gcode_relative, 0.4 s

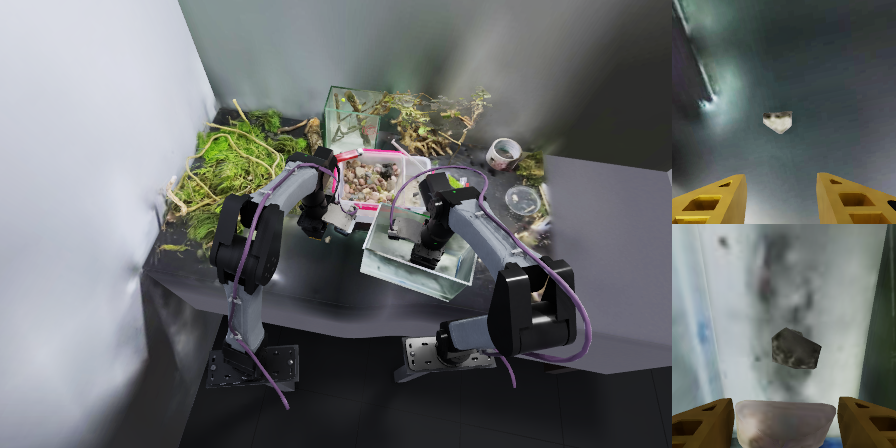R 223 -189 92, 0 9 -100, 91 -41 -4, 48. L 325 52 66, -9 -13 -99, -91 42 3, 32. Camera -104 45 891, 47 -3 -88, -7 -100 0

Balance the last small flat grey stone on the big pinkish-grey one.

T1 G91 G1 X2.6 Y3.1 Z-13.9 A0.2 B0.0 C-0.1 S45.0
T2 G91 G1 X-0.4 Y-0.5 Z-8.2 A0.1 B0.0 C-0.2 S30.7
